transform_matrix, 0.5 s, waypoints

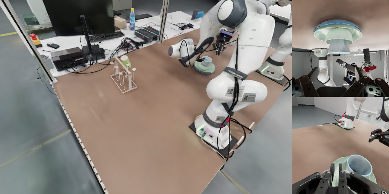R 364 -111 148, -49 72 -49, 75 64 18, 14. L 418 90 154, -24 -92 -30, 97 -26 3, 88. Camera -52 1145 760, 47 -46 -75, -63 -77 8
right matrix: -0.445 0.750 -0.489 0.364 0.281 0.636 0.719 -0.111 0.850 0.182 -0.494 0.148; gripper: 0.014
left matrix: 0.102 0.965 -0.240 0.418 0.279 -0.259 -0.925 0.090 -0.955 0.027 -0.296 0.154; gripper: 0.088

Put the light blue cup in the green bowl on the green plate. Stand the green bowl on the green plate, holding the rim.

done
